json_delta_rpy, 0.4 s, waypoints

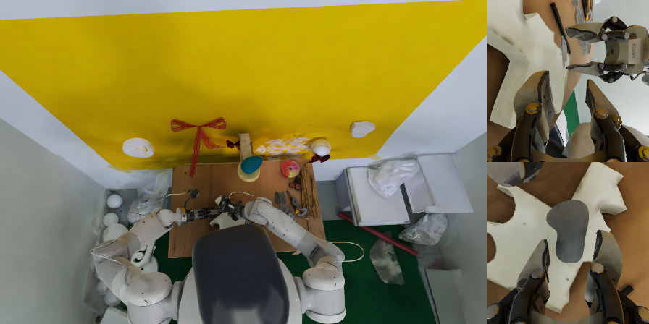R 367 44 81, 23 57 -79, 92 -38 -1, 30. L 358 117 105, 17 -92 -34, -13 -37 92, 33. Camera 35 -28 1402, 41 0 -91, -4 -100 -2

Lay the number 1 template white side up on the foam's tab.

{"right": {"position": {"x": 0.8, "y": 2.4, "z": 6.1}, "rotation": {"roll": 1.8, "pitch": -1.6, "yaw": 2.3}, "grip": 0.18}, "left": {"position": {"x": 0.7, "y": -6.9, "z": -5.0}, "rotation": {"roll": -0.2, "pitch": -0.4, "yaw": 0.6}, "grip": 0.27}}
